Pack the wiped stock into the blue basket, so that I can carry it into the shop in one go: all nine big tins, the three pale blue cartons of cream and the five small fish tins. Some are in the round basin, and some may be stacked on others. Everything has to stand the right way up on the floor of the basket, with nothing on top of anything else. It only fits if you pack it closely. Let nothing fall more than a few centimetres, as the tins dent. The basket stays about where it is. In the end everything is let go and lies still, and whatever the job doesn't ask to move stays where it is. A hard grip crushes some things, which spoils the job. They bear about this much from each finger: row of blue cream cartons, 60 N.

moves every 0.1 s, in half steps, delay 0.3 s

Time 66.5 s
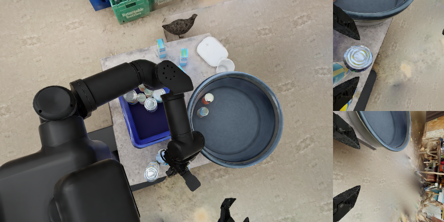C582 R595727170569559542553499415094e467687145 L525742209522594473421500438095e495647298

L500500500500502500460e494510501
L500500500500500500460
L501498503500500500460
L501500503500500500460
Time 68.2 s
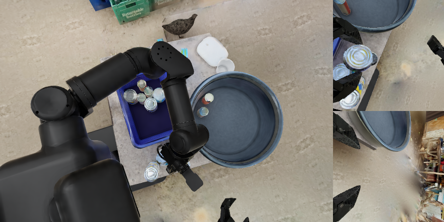C582 R595727170569559542553499415094e467687145 L521718217520594473422499437072e494638308

L483490565e456474555
L484494566500498500490e452474553
L483500568
L483504568501496498490
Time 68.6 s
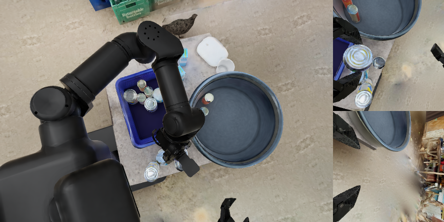C582 R595727170569559542553499415094e467687145 L518713230521594473423499437072e486633320

L480506565
L478510564
L478514564
L479514563
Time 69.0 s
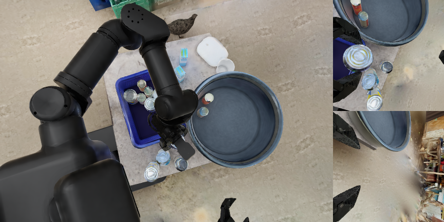C582 R595727170569559542553499415094e467687145 L515713242522594474424500435072e477630328

L478516562500496500490
L479518563
L479522563
L479524560
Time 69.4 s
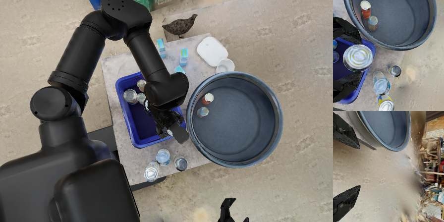C582 R595727170569559542553499415094e467687145 L511716255522594474424500435072e463629336

L477526559499496502490
L478526557
L484516533
L486516526
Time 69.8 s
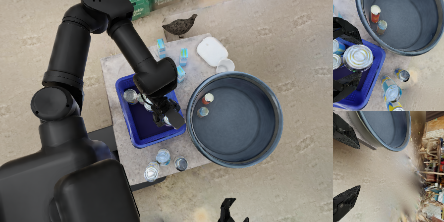C582 R595727170569559542553499415094e467687145 L507721270523594475425501434072e448627341

L489516529
L485520538
L491512518
L493512515
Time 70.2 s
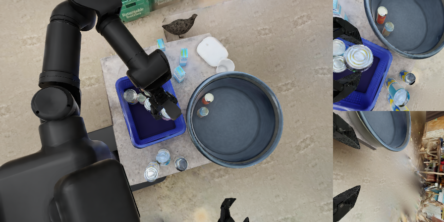C582 R595727170569559542553499415094e467687145 L504725278523594474425500433072e439626343

L496512514500498500490
L494512517
L495510511
L496508510
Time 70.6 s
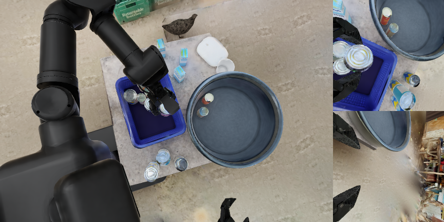C582 R595727170569559542553499415094e467687145 L503727282523594474425500433072e435625343

L497508508
L497506508
L497506508
L497508508
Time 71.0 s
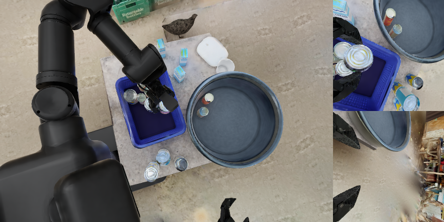C582 R595727170569559542553499415094e467687145 L502730286523594475426500432072e433625343

L499504502
hold
hold
hold
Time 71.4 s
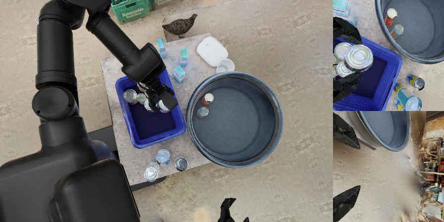C582 R595727170569559542553499415094e467687145 L501731287523594475426500432072e432625343

L499528497
L499556497
L494574498
L493574496
L494572498
